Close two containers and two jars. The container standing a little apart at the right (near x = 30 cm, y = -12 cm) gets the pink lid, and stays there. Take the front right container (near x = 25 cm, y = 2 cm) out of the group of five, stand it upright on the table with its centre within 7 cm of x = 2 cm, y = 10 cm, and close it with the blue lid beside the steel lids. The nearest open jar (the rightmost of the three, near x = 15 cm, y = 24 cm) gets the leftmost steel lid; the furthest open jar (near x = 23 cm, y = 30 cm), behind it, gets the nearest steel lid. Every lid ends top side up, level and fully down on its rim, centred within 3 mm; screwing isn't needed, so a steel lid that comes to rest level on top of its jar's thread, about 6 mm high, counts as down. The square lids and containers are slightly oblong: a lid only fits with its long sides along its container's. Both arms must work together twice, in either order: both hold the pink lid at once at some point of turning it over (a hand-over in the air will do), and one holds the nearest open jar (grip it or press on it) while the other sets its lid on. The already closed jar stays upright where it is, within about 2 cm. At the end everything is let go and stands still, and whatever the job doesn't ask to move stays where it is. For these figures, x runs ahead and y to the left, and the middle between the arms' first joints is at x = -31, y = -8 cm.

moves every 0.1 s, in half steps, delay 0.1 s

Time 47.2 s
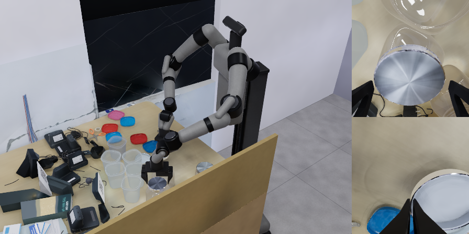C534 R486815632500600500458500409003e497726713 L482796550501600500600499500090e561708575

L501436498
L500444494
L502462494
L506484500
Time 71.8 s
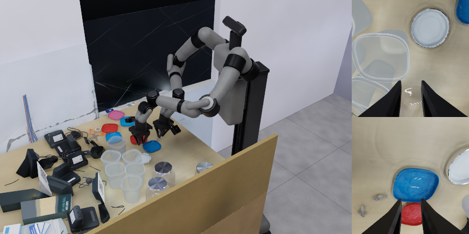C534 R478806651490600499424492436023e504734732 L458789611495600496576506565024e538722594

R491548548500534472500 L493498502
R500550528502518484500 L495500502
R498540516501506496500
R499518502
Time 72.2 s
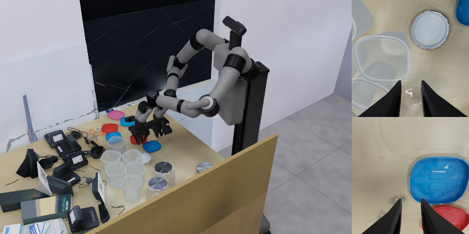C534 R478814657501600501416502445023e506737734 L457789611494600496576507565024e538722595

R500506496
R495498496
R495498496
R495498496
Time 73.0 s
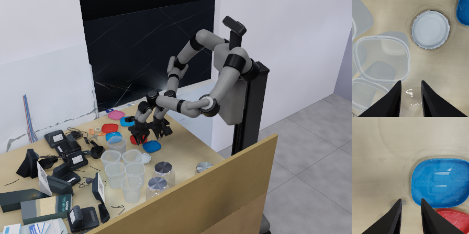C534 R478814657501600501416501445023e506738734 L457789611494600496576507565024e538722595

hold
R499520502 L497518497
R497540501500498500500 L493536495
R501552503501496498500 L497546497
R504550500 L496544500
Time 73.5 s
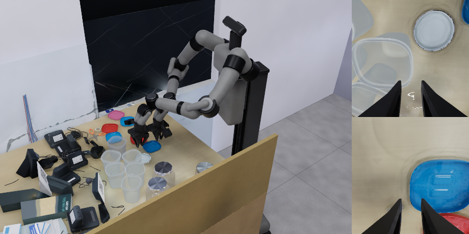C534 R478821657500600501417501444023e507740734 L456795610494600496576507564024e538725596

R501534496 L496534500
R501524496 L497526501
R500510496500500500484 L499518502
R499504497500500500484 L497514501
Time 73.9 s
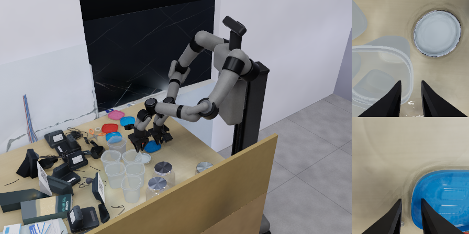C534 R478826657500600500418500443008e509743732 L456802610494600496576507564024e538728598

R501500498500500500493 L498506499499500502477
L498500499499500502477
L500498500500500500490
hold
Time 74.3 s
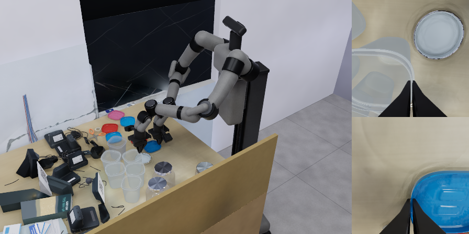C534 R478826657500600500418500443003e509743732 L456803610494600496576508564002e538729599

hold
hold
R500502500500500500496
hold
hold
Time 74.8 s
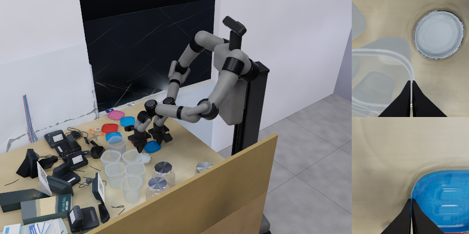C534 R478826657500600500418500443001e509743732 L456803610494600496576508564002e538729599

hold
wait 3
R502486501 L500478500
R501470503 L500458500
R495452524 L523450517
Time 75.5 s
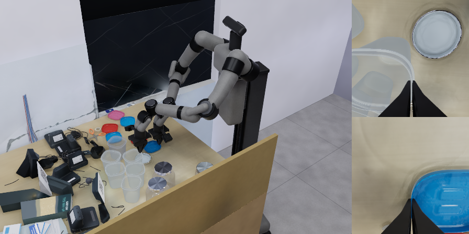C534 R478823656500600499418499443001e508741735 L457798610494600496576507564002e539727596

R489442547 L546450538
R489456564 L579476546503514499499
R492470563 L594492535501526498499
R492476544 L593504502499538497499
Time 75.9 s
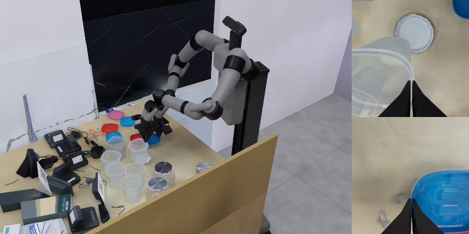C534 R477817666500600500417500444001e508736741 L468792620492600497583508555002e545724590

R494480528 L581506483498546499499
R497486509 L561502467497548501499
R497490503 L554506464498546499499
R498492499 L547504464498544499499
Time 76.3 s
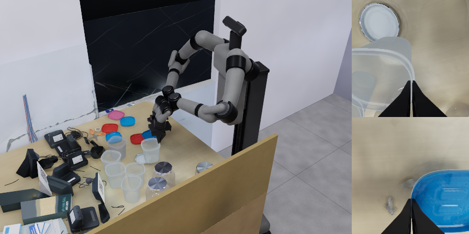C534 R477815669501600501417501444001e509733745 L482793617493600499597507524002e558718579

R498492499 L547502466498544499499
R497492497 L546500468500546500499
R498492499 L544498467499546502499
R498492499 L545500465497546501499
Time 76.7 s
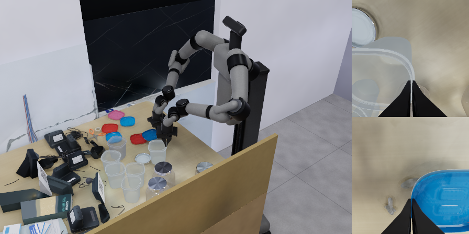C534 R476814669501600501417501444001e509733745 L493794610494600502599507487002e570710573

R498496499 L546500468497548501499
L543498469499546502499
L544498467499546502499
L544500467499546502499
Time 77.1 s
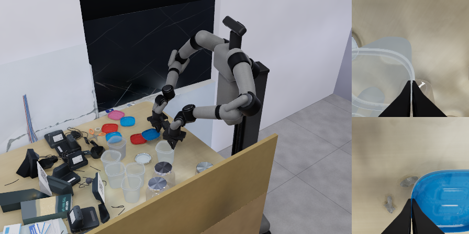C534 R476814669500600500418501443001e508733745 L501794606494600505588508453002e578702571

L544500467500546500499
L545506464498544499499
L543508465497544501499
L530522477499532502499
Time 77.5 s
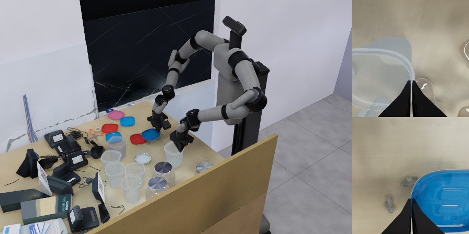C534 R476814669500600500418501443001e508733745 L509795601495600506570508429002e582699571

L521536484500520500499
L511536493500508500499
L506534507
L499522508
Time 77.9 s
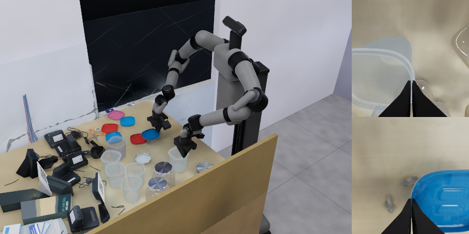C534 R476814669500600500418501443001e508733745 L511800598495600505564507423002e583700571

L497518503
L497510501
L497504501
hold
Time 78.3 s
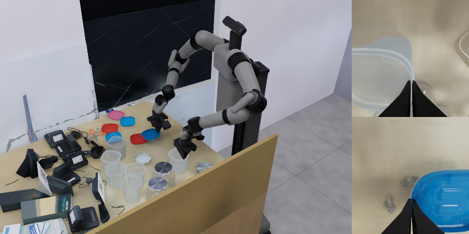C534 R476814669500600500418501443001e508733745 L511802598495600505564507423002e582701571

hold
hold
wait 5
R504488500495502492500 L502502501501500498523
R509476499487504483500 L502502501501500498523
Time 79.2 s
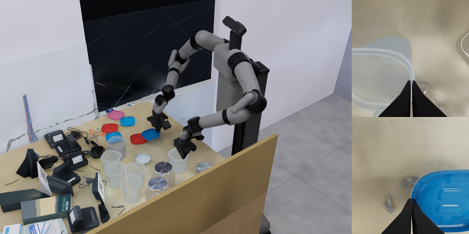C534 R476812668504600497417502444001e509731747 L511803598495600505564508424014e582702571

R515454499476510472500 L502500501500500500517
R529444502470514459500
R537438505466514453500 L502478501
R537434505466514449500 L501456498
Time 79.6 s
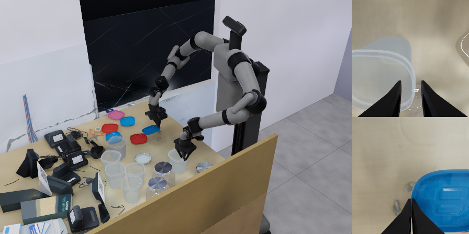C534 R480798666530591471414513451001e511729754 L512802598495600506564507424024e582700571

R538434506464514448500 L488432521522500499540
R539432504464516448500 L468416541544500503540
R539432504464516446500 L449426556559500507540
R538432501463514446500 L449444562566498507533
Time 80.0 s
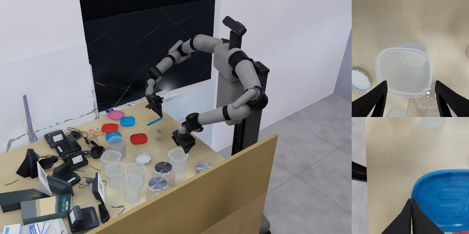C534 R485783665552567447416528454001e515726760 L507788606494595531564528428069e581699571

R533430502462514448500 L448450577572500507521
R530434507464516448500e520484527 L452452583575500504508
R530434505464516448500 L450452577573500506500
R526434505466518449500 L447448579572500507500
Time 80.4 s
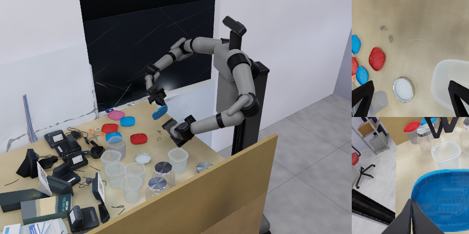C534 R491766664563526427425544451001e518725764 L497778620490568573563561452089e573709572

R525436503466516449500 L451446580574500506500
R526440503467514451500 L451446580574500506500
R525446501471512462500 L450446577572500507500
R521458501478508468500 L451446576572500507500
